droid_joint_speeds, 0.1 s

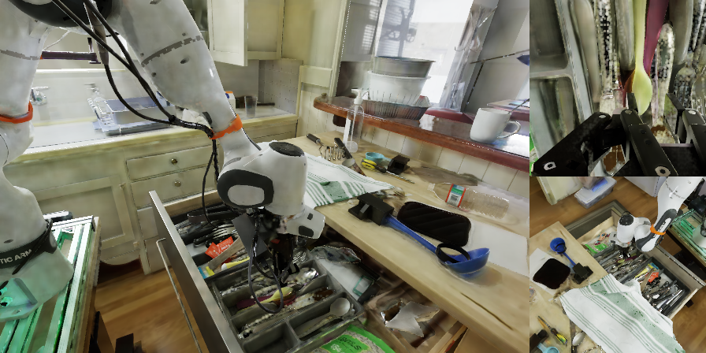R joints -13 30 -7 -125 8 156 -23, 526 -204 -102, 2 -2 -100, 7 100 -2, 32. Camera 273 -598 417, 40 80 -45, 90 -43 4

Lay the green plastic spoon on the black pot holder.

[-0.02, 0.07, 0.02, 0.02, 0.01, 0.05, -0.01, 0.63]
